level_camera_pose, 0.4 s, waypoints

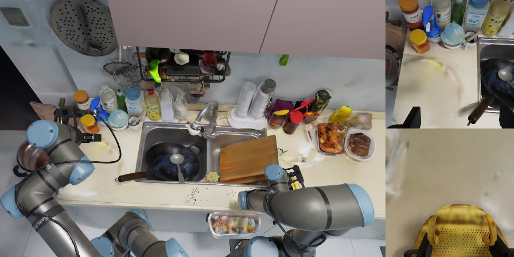R 562 1294 462, 58 81 10, 16 0 -99, 68. L -366 888 489, 2 88 47, 100 -3 2, 88. Camera 1314, 4 85 52, 100 -4 0
R641824365558581510516500401068 L408722372502588547600497502088

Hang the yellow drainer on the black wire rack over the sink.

R636802365557581512521500402028
